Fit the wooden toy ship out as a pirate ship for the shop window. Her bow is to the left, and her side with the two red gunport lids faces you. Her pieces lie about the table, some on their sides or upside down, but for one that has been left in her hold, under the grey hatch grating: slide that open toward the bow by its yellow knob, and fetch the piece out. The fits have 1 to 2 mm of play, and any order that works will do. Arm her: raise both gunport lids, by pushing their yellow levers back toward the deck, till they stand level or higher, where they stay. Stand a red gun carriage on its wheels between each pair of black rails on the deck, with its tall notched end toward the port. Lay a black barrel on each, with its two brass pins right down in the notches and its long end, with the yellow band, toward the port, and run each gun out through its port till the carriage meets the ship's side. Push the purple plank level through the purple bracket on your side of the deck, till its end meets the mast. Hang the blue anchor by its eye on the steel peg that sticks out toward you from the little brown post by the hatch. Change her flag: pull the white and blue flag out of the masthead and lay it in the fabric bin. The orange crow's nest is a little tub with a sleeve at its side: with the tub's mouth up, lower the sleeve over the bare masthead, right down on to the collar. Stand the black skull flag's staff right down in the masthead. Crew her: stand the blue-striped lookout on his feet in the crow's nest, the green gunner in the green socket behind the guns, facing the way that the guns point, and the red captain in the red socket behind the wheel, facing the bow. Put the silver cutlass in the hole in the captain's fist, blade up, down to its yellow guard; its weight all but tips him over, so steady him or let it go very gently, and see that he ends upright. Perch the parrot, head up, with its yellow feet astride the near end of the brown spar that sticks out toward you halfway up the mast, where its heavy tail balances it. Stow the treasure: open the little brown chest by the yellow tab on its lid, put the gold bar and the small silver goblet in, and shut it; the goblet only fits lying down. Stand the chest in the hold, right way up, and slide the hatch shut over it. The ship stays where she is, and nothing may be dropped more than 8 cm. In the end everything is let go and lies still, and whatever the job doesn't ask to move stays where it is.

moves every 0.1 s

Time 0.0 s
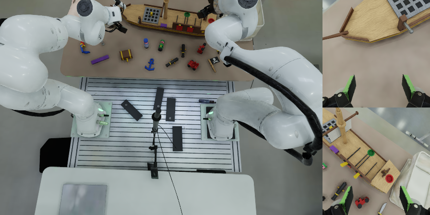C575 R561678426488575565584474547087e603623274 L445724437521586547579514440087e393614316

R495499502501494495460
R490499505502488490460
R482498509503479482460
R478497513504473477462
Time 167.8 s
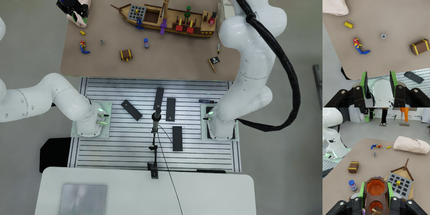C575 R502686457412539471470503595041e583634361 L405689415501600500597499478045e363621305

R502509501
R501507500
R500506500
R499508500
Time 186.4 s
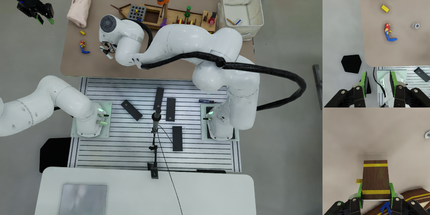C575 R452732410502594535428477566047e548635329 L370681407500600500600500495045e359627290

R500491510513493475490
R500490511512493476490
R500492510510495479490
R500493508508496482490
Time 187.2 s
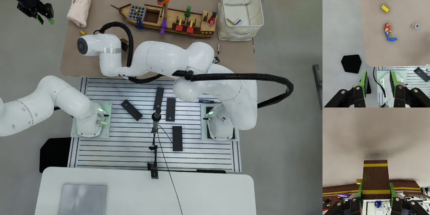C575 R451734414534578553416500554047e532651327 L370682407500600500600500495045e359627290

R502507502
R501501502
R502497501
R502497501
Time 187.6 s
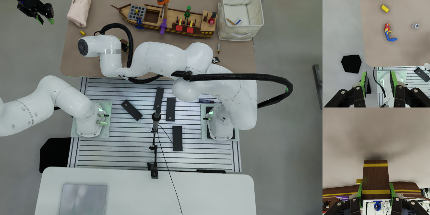C575 R451735414534578553416500554047e532652327 L370682407500600500600500495045e359627290

R503498501
R503498501
R502499501
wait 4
R500502500501500500490
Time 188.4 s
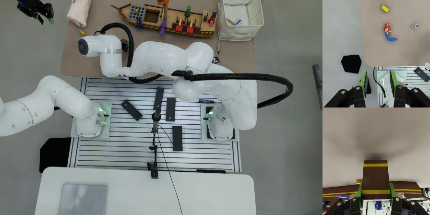C575 R451735414535577553416500554047e532652327 L370682407500600500600500495045e359627290

R500505500
R499507500
R499507501
R499503501
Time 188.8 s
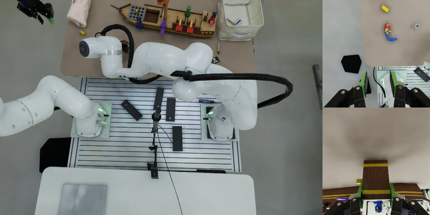C575 R451737414535577553416500554047e532653327 L370682407500600500600500495045e359627290

hold
hold
hold
hold
R500500500501500500516 L500500500500499500527
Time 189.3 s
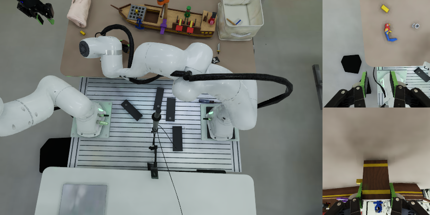C575 R451737414534577554416500554047e532653327 L370682407500600500600500495047e359627290

R500500500501500500516 L500500500500499500527
R500500500501500500516 L500500500500500500524
R500501500500500500509 L500500500500500500515
R497490495 L500500500500500500507
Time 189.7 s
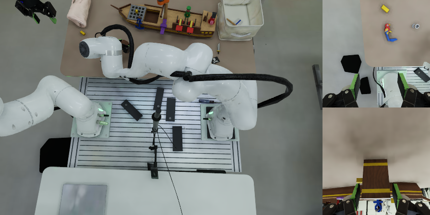C575 R451737414535577554416500554063e532653327 L370682407500600500600500495073e359627290

R493479490
R494474487500501500500 L512505502498502501500
R498479489 L523510503497504501500
R508488495500504503500 L544519506495507503500
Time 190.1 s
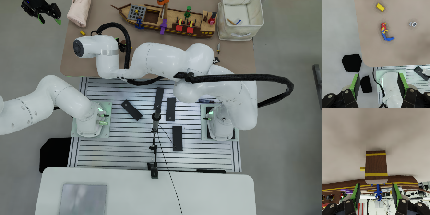C575 R449728410535577554417498555063e534649325 L377685407499600497600501491073e360625293

R517490497500507506500 L554524507494509503500
R540488498501514512500 L561527507494510503500
R556487498502520518500 L560526509494510503500
R568484497501524520500 L559525508493510503500
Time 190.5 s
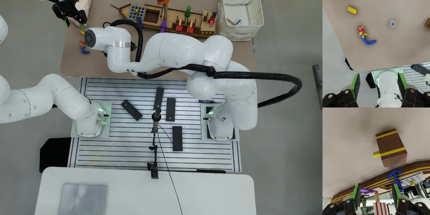C575 R467722410531582548435482574063e547635324 L401696409493599489597504475073e368619306

R569483496501525520500 L560526508492510503500
R568484497501526519500 L561525509492510502500
R568485497501526519500 L560524508493510501500
R569484498500527517500 L559524508493510501500
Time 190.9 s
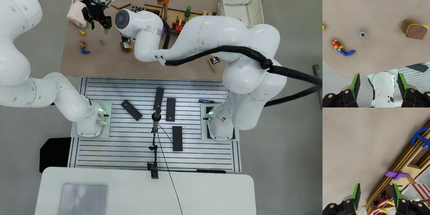C575 R495714410524589538477468592063e574620322 L426707412488597480591503460073e383615323

R569483498500527516500 L559525509492510501500
R568483498500528515500 L557523509492509501500
R568482497500528515500 L553521508493508501500
R569482497498529514500 L535521503495506501500
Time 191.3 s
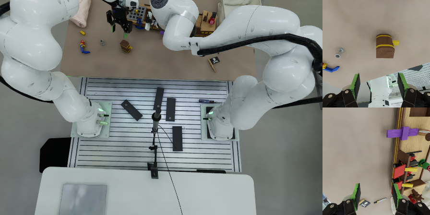C575 R525706410517594528525468592063e602615319 L449717414482595472585501448073e402616336

R568483498498529513500 L520524501496503501500
R567483498497530512500 L505523499
R566482497497530512500 L501520498
R567482497495530510500 L499510498
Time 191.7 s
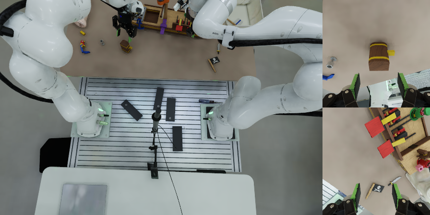C575 R554699409510598518568480571063e624619310 L451726414481594470585500447073e408618339

R567482497495530509500e527511468 L500503499
R566482497494531508500e516509469
R566481498495531508500
R558483497494527506500
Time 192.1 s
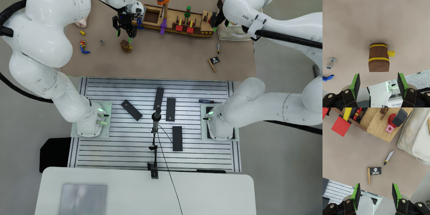C575 R582691408503600507594495534063e632622298 L451726414481594471585500447073e408617339

R549486498495523505500
R532490499496516503500
R522493500497510502500
R509497499498504500500
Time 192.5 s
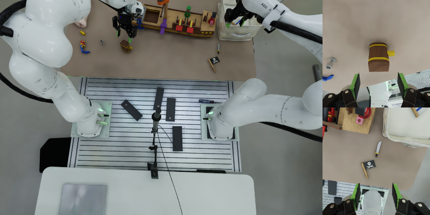C575 R596688408500600501599500513063e633623295 L451726413481594470584500447073e408617339

R503499500
R499499499
hold
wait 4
L499509498
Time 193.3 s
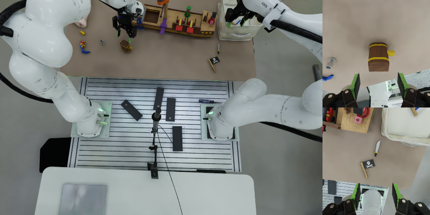C575 R596687408500600501599500513063e633623295 L451726413481594470585500447073e408618339

L498518496
L497524495
L498522496
L498516497
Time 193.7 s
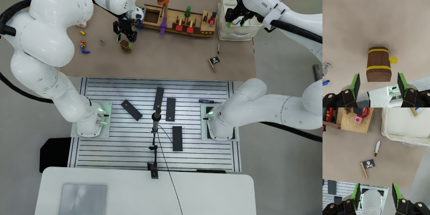C575 R596687408500600501599499513063e633623295 L450734411481593470585500447073e409618340

L499515497
L499511498
L499508499
L499503500
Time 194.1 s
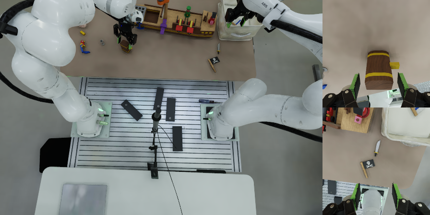C575 R596687408500600501599499513063e633623295 L450738411481594470585500447073e410618341

hold
hold
hold
hold
hold
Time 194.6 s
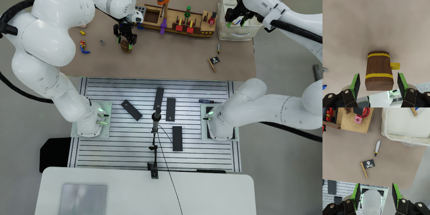C575 R596687408500600501599499513063e633623295 L450738411481594470584500447073e410618341

hold
hold
L500500500500500499460
L500500500500500499460
L500500500500500500460
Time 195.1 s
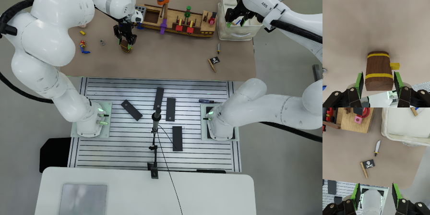C575 R596687407500600501599499513063e633623295 L450738411482594470585499447056e409618341

L500500500500500500460
L500500500500500500460
L500500500500500500460
L500490500500500500460
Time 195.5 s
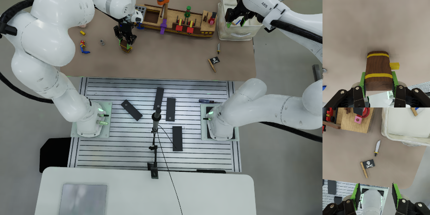C575 R596687407500600501599499513063e633623295 L450738411482594470584499447047e409618340

L500479500501500501460
L503478499504496504490
L506487497507493507490
L512501495513488513490
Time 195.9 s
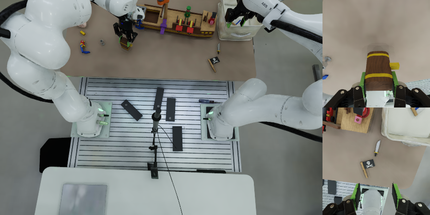C575 R596687407500600501599499513063e633623295 L451732410477594476588510454047e407617338

L515504494519483517490
L517504493523481517490
L516503493524480516490
L515504495525481514490
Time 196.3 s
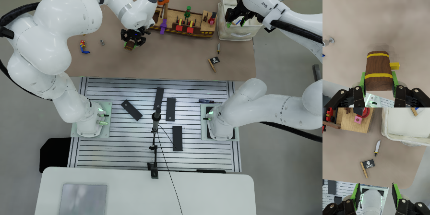C575 R596687407500600501599499513063e633623295 L457733408461592495591538485047e410617335

L517504495526482514490
L517504495527482513490
L517503496528482511490
L517502496529483509490
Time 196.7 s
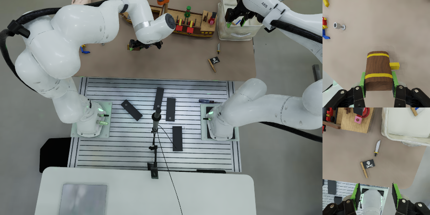C575 R596687407500600501599499513063e633623295 L465736405442579519580550533047e420620335

L517502495529484509490
L518502495530486508490
L518502496531487507490
L518503495532488506490
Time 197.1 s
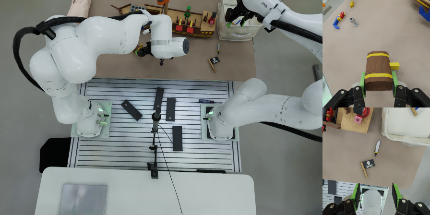C575 R596687407500600501599499513063e633623295 L472737403429560538565534568047e433626334

L518502495532489505490
L517502496529492504490
L514501496525494503490
L509505498517496502490
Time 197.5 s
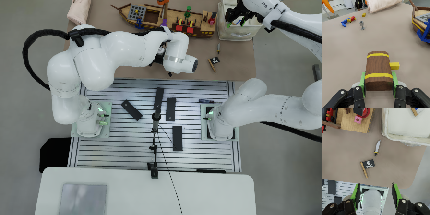C575 R596687407500600501599499513063e633623295 L478738401422539550556506583047e446634332

L506510500511497501490
L502515501505498500490
L501516501
L501509501
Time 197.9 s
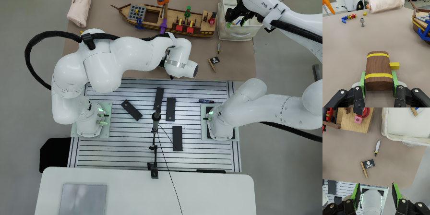C575 R596687407500600501599499513063e633623295 L479744401421535551554500584047e451639332

L500503500
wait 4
L500501500500500501490
L500504500
L500507500
